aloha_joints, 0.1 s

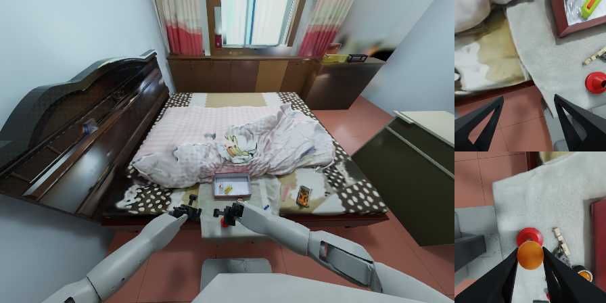R joints -22 -23 72 81 4 -42 33, 377 73 78, 3 34 -94, 100 -9 0, 40. L joints -3 48 -38 -95 58 39 -20, 417 285 106, 36 -10 -93, -26 -97 0, 88. Torso joints -297. Base. Camera 160 58 991, 66 0 -75, 0 -100 -1
[-0.056, 0.836, -0.671, -1.654, 1.010, 0.679, -0.345, 0.98, -0.388, -0.405, 1.254, 1.412, 0.064, -0.735, 0.582, 0.44, -0.297, 0.000, 0.000, 0.000]

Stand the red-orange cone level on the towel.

[-0.056, 0.836, -0.671, -1.654, 1.010, 0.679, -0.345, 1.00, -0.385, -0.399, 1.255, 1.397, 0.065, -0.725, 0.577, 0.40, -0.297, 0.000, 0.000, 0.000]
